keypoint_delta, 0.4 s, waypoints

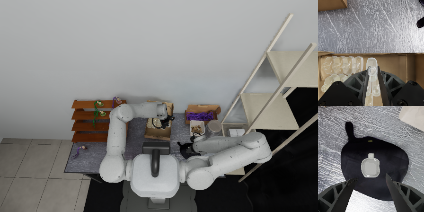R 227 1230 402, -8 98 19, 93 0 37, 51. L 53 1236 613, 26 97 2, -14 5 -99, 15. Camera 1308, -1 84 54, 100 2 0

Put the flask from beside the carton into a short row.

R500500500496500498504500502 L502513503502499514498500485
